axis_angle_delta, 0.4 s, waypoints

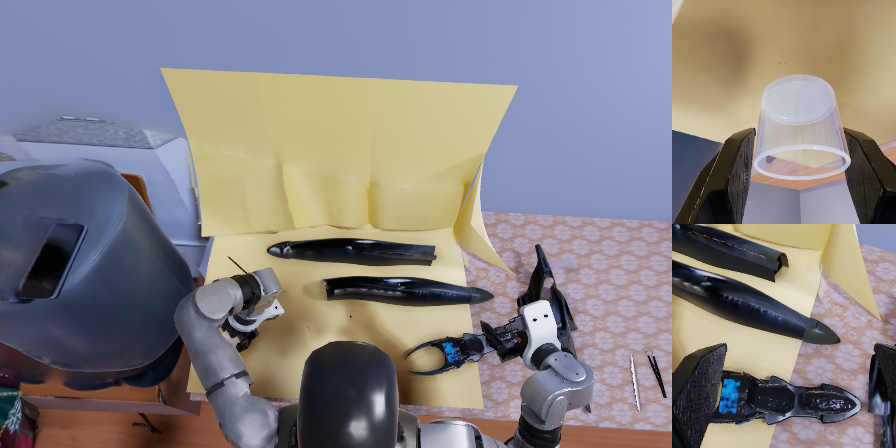R 231 -276 182, 73 32 -60, 39 -92 -2, 82. L 189 241 27, -29 35 -89, -78 -62 1, 46. Camera -23 21 1053, 44 2 -90, 7 -100 1

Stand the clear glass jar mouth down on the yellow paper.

left position: 0.2 -1.7 2.1; rotation: -0.76 -0.50 -0.42 13.8; gripper: 3.2
